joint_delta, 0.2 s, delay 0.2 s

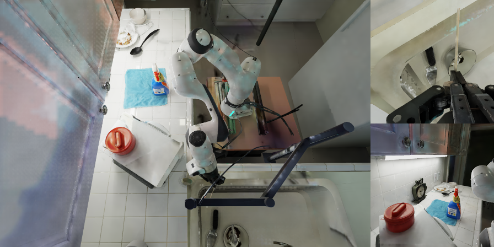R joints -28 61 88 -137 -57 143 33, 192 519 86, -27 46 -84, -84 32 45, 2. Camera 340 547 990, -1 -37 -93, -100 4 0

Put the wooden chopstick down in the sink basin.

R697500368641419619571498
